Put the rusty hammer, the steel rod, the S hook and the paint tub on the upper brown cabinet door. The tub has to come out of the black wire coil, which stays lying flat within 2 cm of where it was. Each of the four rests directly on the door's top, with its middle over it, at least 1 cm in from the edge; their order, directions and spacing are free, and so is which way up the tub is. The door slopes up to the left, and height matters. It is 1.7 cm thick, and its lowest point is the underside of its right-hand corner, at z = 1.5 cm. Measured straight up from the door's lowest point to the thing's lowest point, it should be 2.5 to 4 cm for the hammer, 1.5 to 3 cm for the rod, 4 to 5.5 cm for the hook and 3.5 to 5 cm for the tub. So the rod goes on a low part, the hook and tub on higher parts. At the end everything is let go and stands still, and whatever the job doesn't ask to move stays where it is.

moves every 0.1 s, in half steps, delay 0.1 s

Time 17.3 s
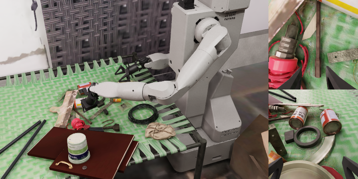C535 R469802717413537469466498594089e620790766 L424817641464590525574511566037e543746588

L498518518
L495508519503504499500
L490500520
L492502523
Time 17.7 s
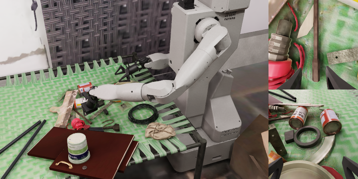C535 R469802717413537469466498594089e620790766 L424822641466591524574511566037e541747590

L497506520503504497500
L500510517
L501506515
L501500513
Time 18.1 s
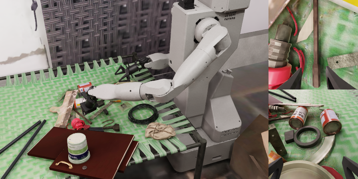C535 R469802717413537469466498594089e620790766 L423823642467591525575510566037e540747592

L504498512
L505498510
L503498510
L504498508
L502500505
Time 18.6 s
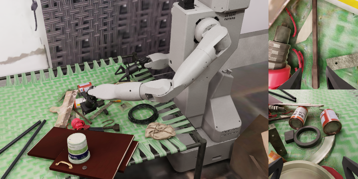C535 R469802717413537469466498594089e620790766 L423823643467591525575509565037e540747592

L500500504
hold
hold
L491526512500498500500
L483554522
